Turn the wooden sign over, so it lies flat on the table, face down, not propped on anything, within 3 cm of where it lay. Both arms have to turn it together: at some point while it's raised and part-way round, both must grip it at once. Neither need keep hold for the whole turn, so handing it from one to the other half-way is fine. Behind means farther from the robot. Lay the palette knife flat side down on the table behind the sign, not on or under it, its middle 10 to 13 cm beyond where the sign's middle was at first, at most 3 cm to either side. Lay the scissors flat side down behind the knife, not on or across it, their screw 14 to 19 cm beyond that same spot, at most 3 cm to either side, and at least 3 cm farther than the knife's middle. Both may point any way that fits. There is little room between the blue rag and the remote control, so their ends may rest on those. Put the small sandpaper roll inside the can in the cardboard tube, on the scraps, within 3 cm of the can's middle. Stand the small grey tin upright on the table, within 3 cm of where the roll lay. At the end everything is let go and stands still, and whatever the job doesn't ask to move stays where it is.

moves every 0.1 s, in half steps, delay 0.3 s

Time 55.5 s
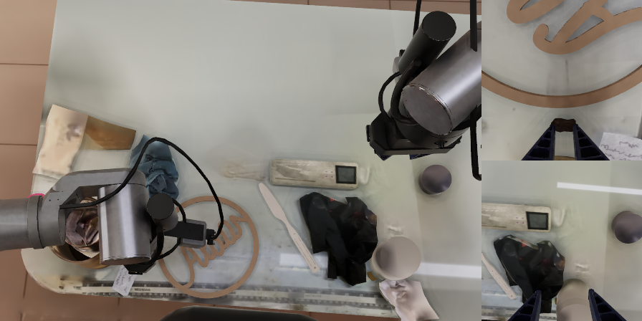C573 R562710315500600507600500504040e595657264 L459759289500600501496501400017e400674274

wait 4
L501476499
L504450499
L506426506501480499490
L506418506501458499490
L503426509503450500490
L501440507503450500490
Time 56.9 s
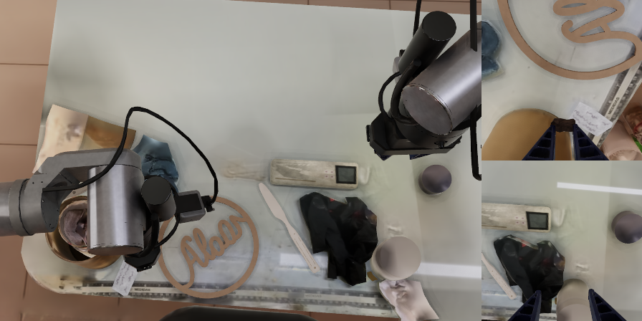C573 R562710315500600507600500504040e595657264 L460739287500600499536499407017e400667276

L484460507501448501490
L476464509501448501490
L469470511503448500490e471458481
L462476512503448500490e465456475
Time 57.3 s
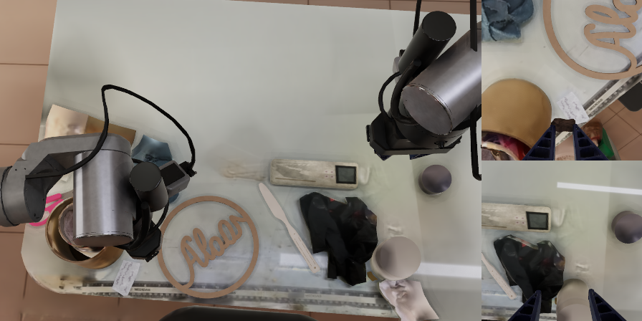C573 R562710315500600507600500504040e595657264 L459730288500600499570499428017e398659277

L454484513501448501490
L449490513500446500490
L445492514501446499490
L442492514501446499490
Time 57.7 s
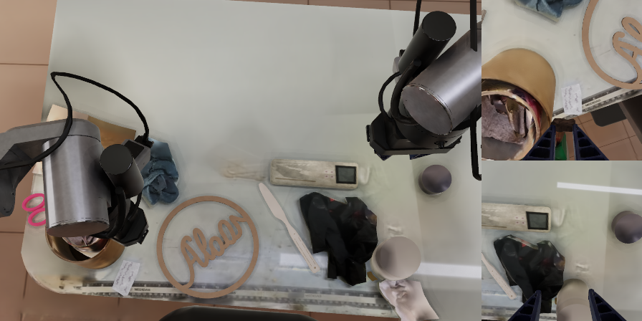C573 R562710315500600507600500504040e595657264 L451724290500600500594500465017e391652272

L453494512500456500490
L463496511501466501490
L481496507501484501490
L493496504
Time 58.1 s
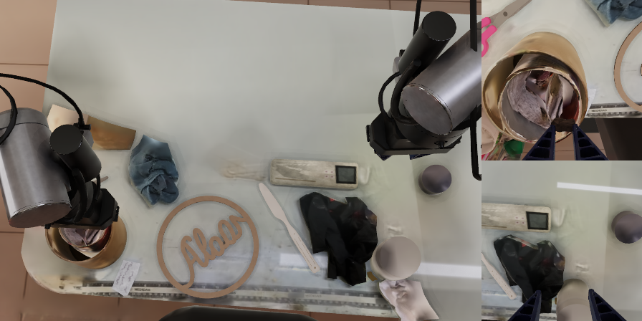C573 R562710315500600507600500504040e595657264 L440723292500600500600500502017e385648265

hold
hold
hold
hold
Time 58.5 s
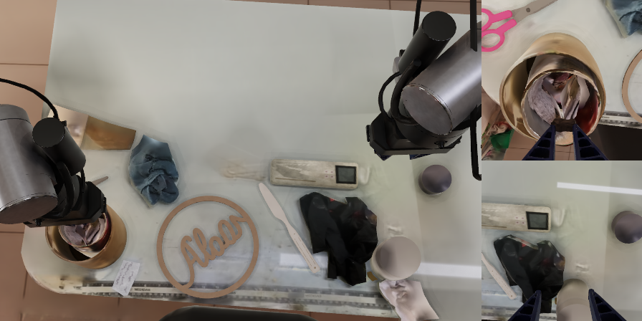C573 R562710315500600507600500504040e595657264 L438723293500600500600500509016e383647263

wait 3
L501522504
L501544507
L503534500
L500512497
hold
hold
L499506501500486500490
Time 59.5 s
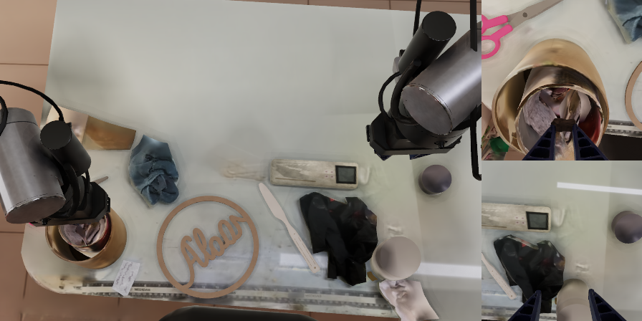C573 R562710315500600507600500504040e595657264 L438728294499600500600501509016e383649263

L496510501500474500490
L493514501499462499490
L490518504500452500490
L491520503500460500490
L496522498500474500490
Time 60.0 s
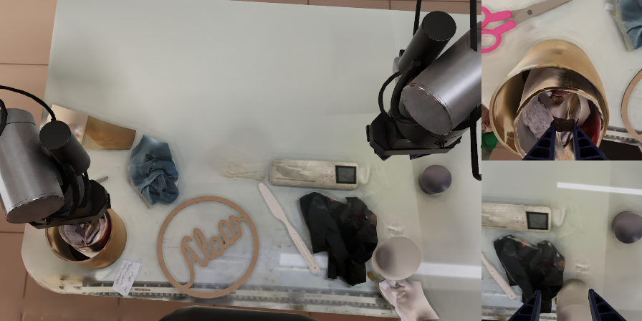C573 R562710315500600507600500504040e595657264 L438730294500600500597500526016e383650263

L496514498500488500514
L499504499500498500508
L500500500500500500506
hold
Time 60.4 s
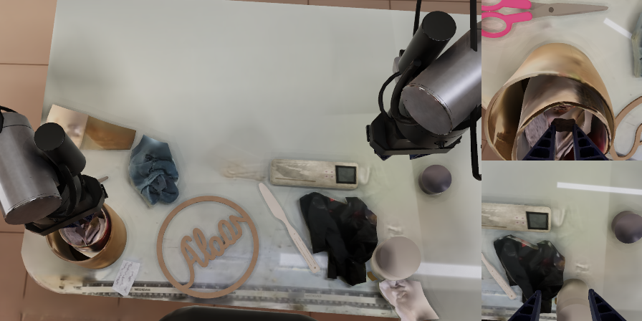C573 R562710315500600507600500504040e595657264 L436733294500600500589500546018e382651262

hold
hold
hold
hold
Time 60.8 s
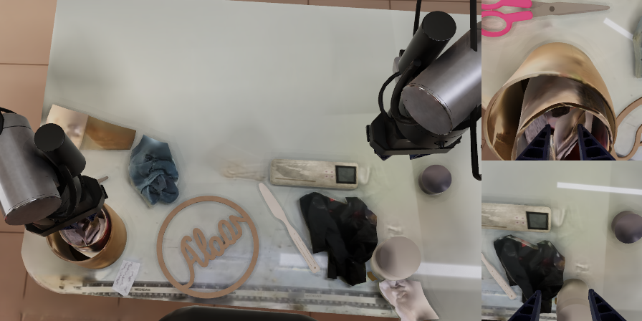C573 R562710315500600507600500504040e595657264 L437733294500600500589500545025e382650262

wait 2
L500476500
L499452499
L511434503
L523430500500504500500
L564464500501512499500
L598500498501516499500
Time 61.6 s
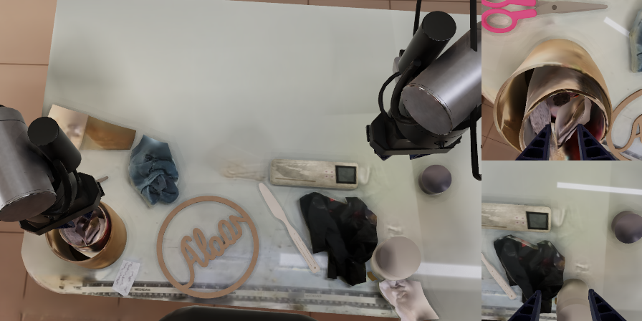C573 R562710315500600507600500504040e595657264 L437725294500600499589501546025e384649263

L616522488500522500500
L616528491500522500500
L611536491500518500500
L602542494500516500500
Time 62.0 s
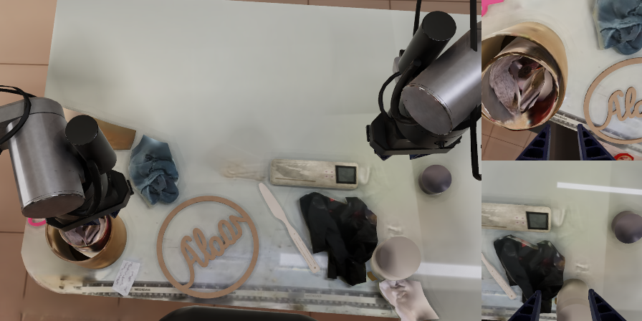C573 R562710315500600507600500504040e595657264 L451722293500600500592500539025e391651271

L596550491500516500500
L593556494500514500500
L592558492499514501500e591526523
L592558492499514501500e593524516
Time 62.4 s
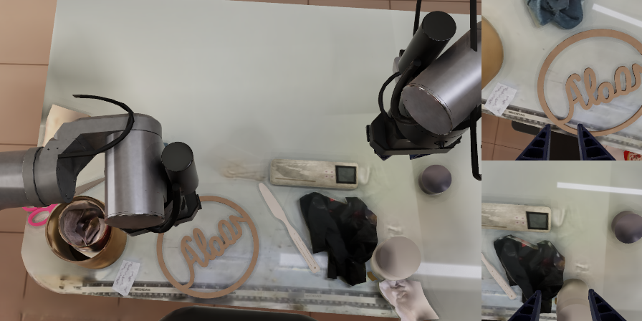C573 R562710315500600507600500504040e595657264 L477731292500600501597500525025e412660284

L591558496500514500500
L591558493500514500500
L572546497500510500500
L555536497500508500500
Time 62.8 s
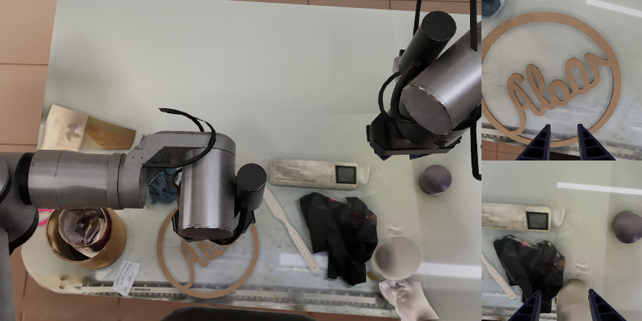C573 R562710315500600507600500504040e595657264 L496743290500600500599500514025e431667288

L527518502
L509504497
hold
hold
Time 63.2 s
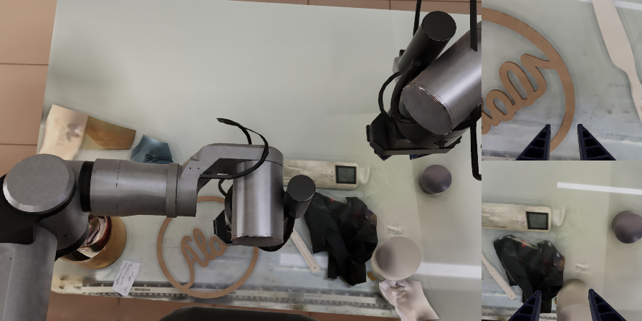C573 R562710315500600507600500504040e595657264 L508751289500600500600500508025e443671287

hold
L503518500
L504536502
L503536497
L501526499
L501520499
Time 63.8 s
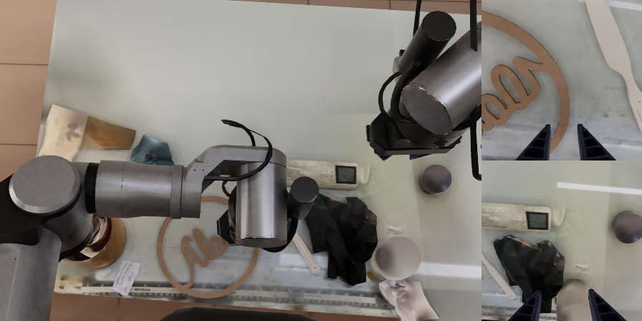C573 R562710315500600507600500504040e595657264 L508754290500600501600500508025e444672287

L500520497
L502514496500500500476
L503506497500500500476
L503502497499500499489
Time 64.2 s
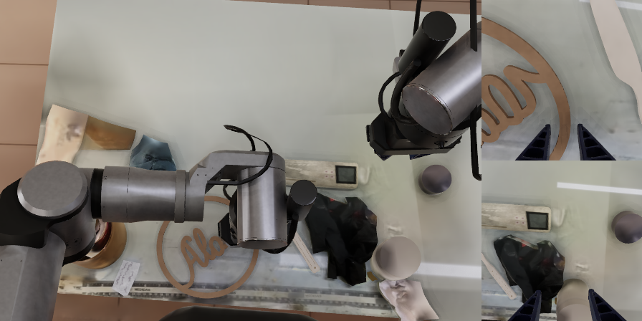C573 R562710315500600507600500504040e595657264 L508758290500600501600500509025e445674286

L501502499499500499492
L501502499500500500492
L501502499500500500492
hold
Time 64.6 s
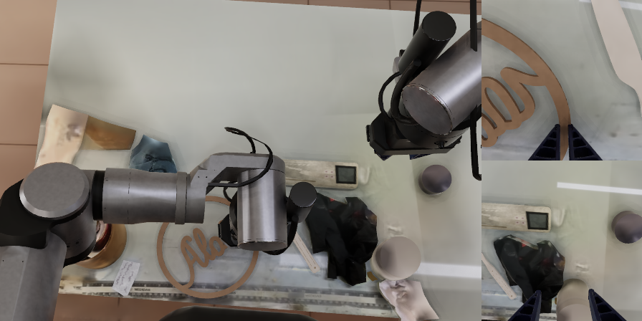C573 R562710315500600507600500504040e595657264 L508759290500600501600500508009e444675286

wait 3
R486502497498498513500 L501476499500500494492
R472506494498498524500 L501450499500500489492
R455510491498500538500 L498422504502502479492
R439512486496500548500e530506468 L494410506502502470492
R438512485495500552500e530508465 L488402511502502456492
R444516485495500549500 L481396512504502446492e356500469
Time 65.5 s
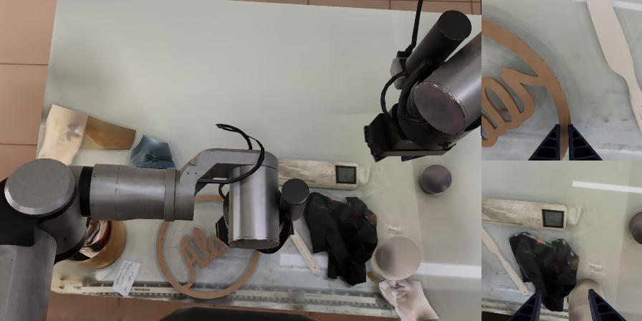C573 R555711314483598506598516505040e597659262 L508750290508600501599492508009e436673286

R438514485496500551500 L476394515504502444492e355506447
R434512486495500552500 L477396511503502442492
R431512486495500552500 L474396516504500444492
R431510486495500552500 L474396516504500444492
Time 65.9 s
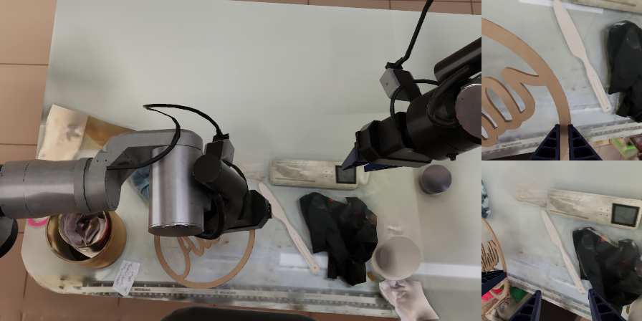C573 R543712311452587503587548506040e601663256 L505732293538592502592462507009e415670283

R428508486495500552500 L474396519504500444492
R428508486495500552500 L473398521504498444492
R425506486495500552500 L471398522504498444492e461542427
R425506486493500554500 L467400523503498445492e483562436
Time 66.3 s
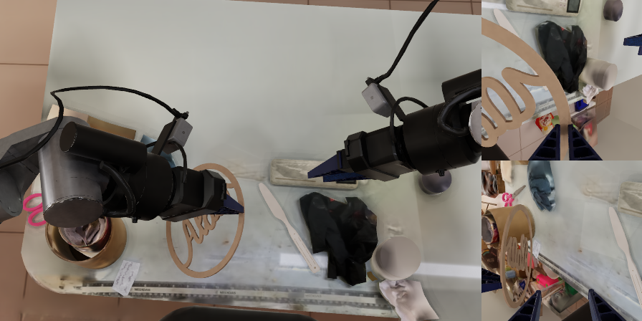C573 R526714308419559499559581505040e599677251 L501707296577564503563423503009e391671266

R425504486493500554500 L470398523501498443492
R425506486495500552500 L470398523501498443492
R439504489495500541500 L474416519502498453492
R456506492494500531500 L478436515502500465492
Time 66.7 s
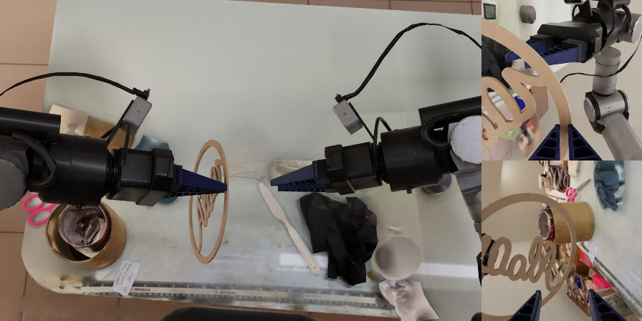C573 R512714305404528497528596503040e592690249 L496687299595531503531405501009e384678254

R480502497497500517500 L490466507502500482492
R494502500 L497492503
hold
L500496497
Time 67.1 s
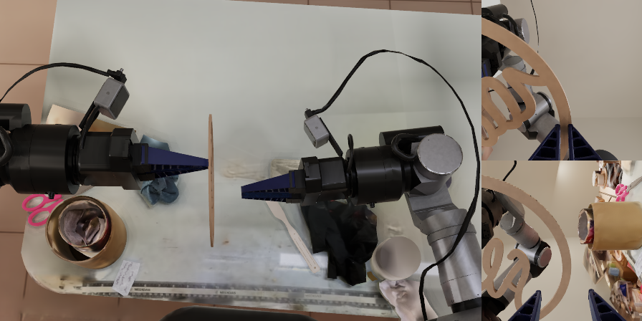C573 R501715303400501496501600500040e581700248 L491672302600501504501400500009e388688249

L501496499
L501496499
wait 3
R482500498
R465498498
R458500493
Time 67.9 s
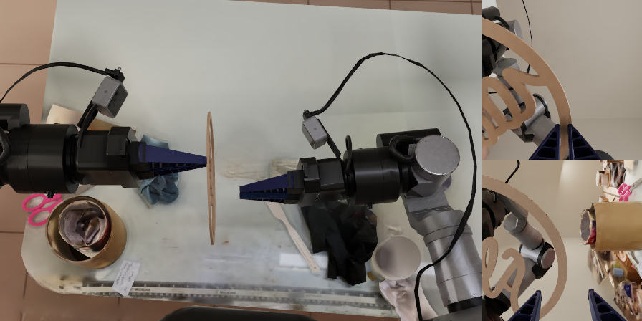C573 R501715303400500496500600500040e580701248 L491671302600500504500400500009e388689249

R461502493
R468502495
R473500495
R485502495501500499460
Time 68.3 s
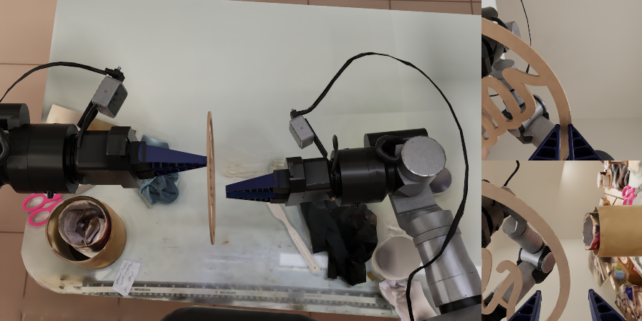C573 R494714303400500497500600500040e578702248 L491671302600500504500400500009e388689249

R493502496501498499460
R500502497500498500474
R500502497500500500492
R500502497499500499492
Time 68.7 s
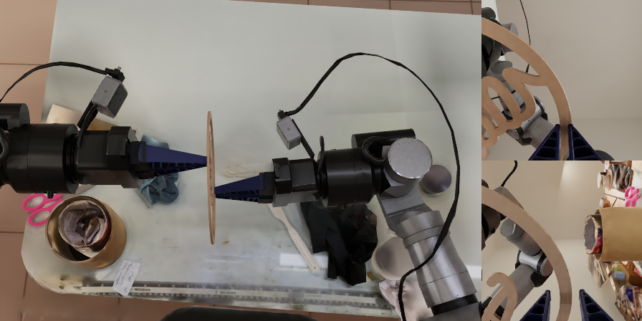C573 R490714303400500497500600500017e577703248 L491671302600500504500400500009e388689249

R500502497499500499492
hold
hold
hold
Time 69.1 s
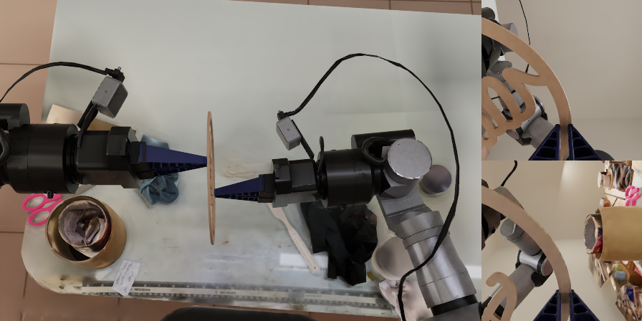C573 R490714303400500497500600500008e577703248 L491671302600500504500400500009e388689249

hold
L500500500500500500515
L500500500500500500515
L500500500500500500511
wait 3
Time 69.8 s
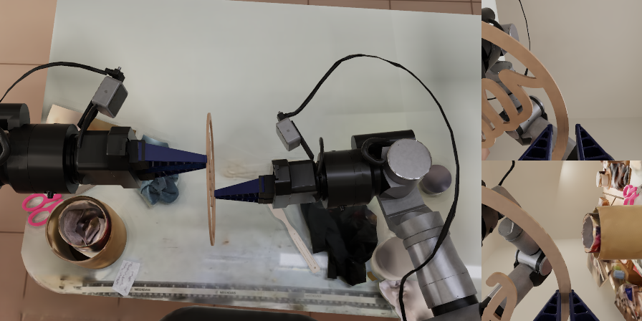C573 R490715302400500496500600500008e577703248 L491671302600500504500400500022e388689249

hold
L475502499498498504500
L452504499497496508500
R504508499502498487492 L438524510491490525500
R510516496505498473492 L435540518485484536500
R514522492508496459492 L434550524486478544500
R519528485508494448492 L436558528485476548500
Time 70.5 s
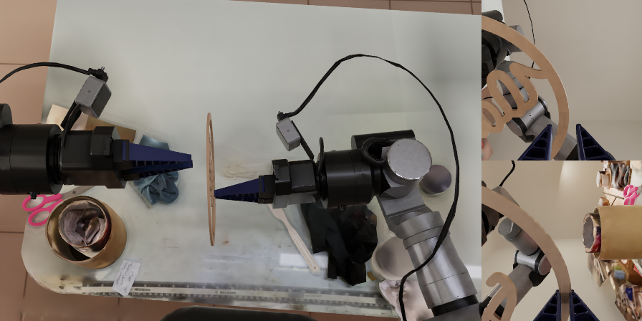C573 R490715302400502496502600499008e578702248 L485672303600505507505400502022e384685246

R519528485510492444492 L436558528482478548500
R519526485511492445492 L436558528482478548500e483418502
R519528485510492446492 L434558530483478549500e493422510
R520530483510492446492 L436556525483478549500
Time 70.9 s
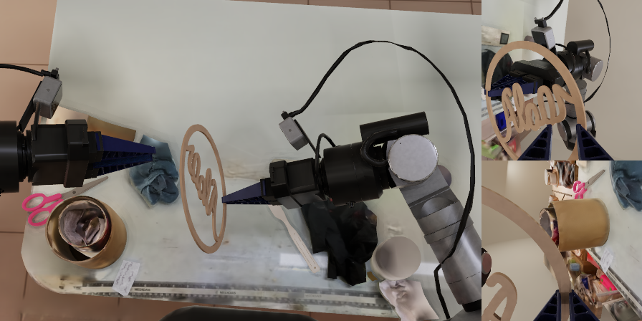C573 R495722300408539494539592504008e587694250 L469684309588542521539410519022e375665243

R520532483508492445492 L434556527482478548500
R522534485508492445492e479468545 L433556528482478548500
R523542484510492444492e466478546 L433554531483478549500
R519546482508490445492 L434552530485478548500
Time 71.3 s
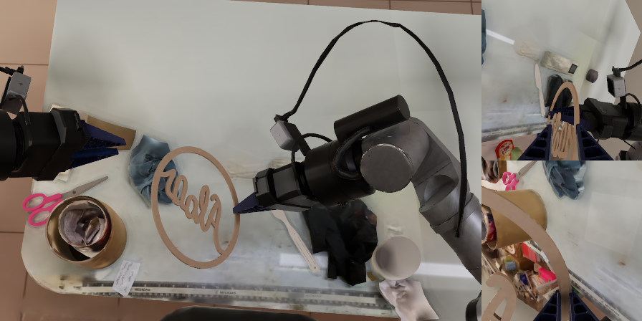C573 R500729297432573494572569510008e589683258 L456696316563573526562432538022e374651246

R520556481508490448492 L436554523482474542500
R523566481508492448492 L435556518479468539500
R520574478505494453492 L435558504480462531500
R517578481505494459492 L436558494480456525500
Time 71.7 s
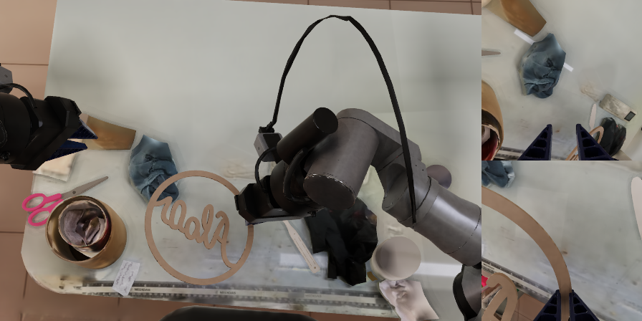C573 R505738295462593496591538516008e584679265 L443707321533591525572458555022e378649255

R517564486503496469492 L437558480480452517500
R510548487502496479492 L445552472481448507500
R506532497502498490492 L441552465483446502500
R501522499e496492507 L444550462486446500500
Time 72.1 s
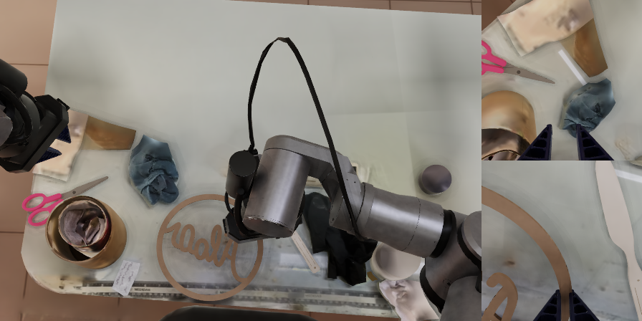C573 R510754290496600499598504521008e572680271 L428720321506599515555484582022e381652260

R501512501500500500518e501486507 L446550461486446500500
R504504504501500499518 L447550459486446500500e484514471
R501502504501500499513 L450552462486446500500e485516473
L453552465486446500500
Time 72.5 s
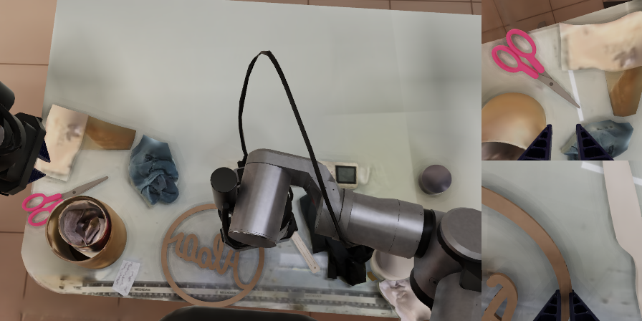C573 R511759289500600500598500522012e569681272 L417730314502600506518494598022e379654256

R503478503 L462554469486444500500
R506454503500498500500 L472558474484444498500
R534452512501476501500 L489550483489458497500
R563464517501456501500e554450498 L496542490492466500500
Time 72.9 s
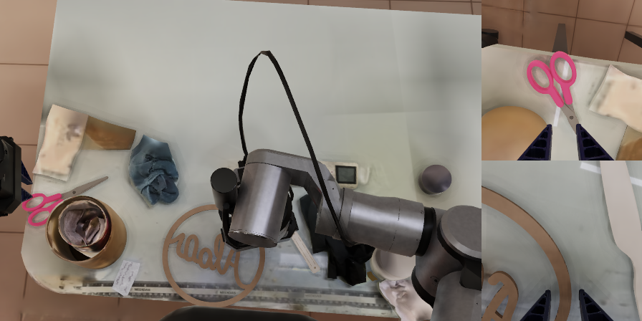C573 R511758289501600500598499521025e571678272 L409741307502600497477504597022e377657252

R568478516500460500500e552456494 L499524496494482500500
R555486514501466499500 L497508497
R527494505500482500500
R506498500
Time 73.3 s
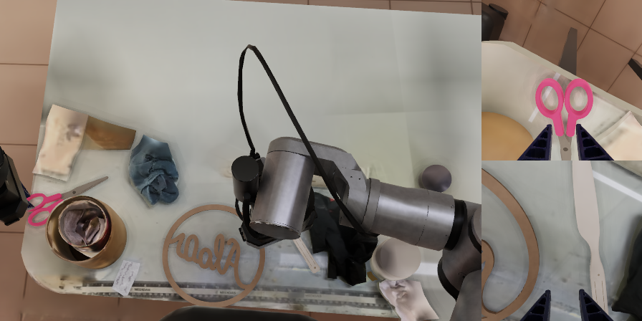C573 R520750291500600500591500541025e577673273 L408748305505600491455510589022e377660252

hold
hold
hold
R500520500 L500522497
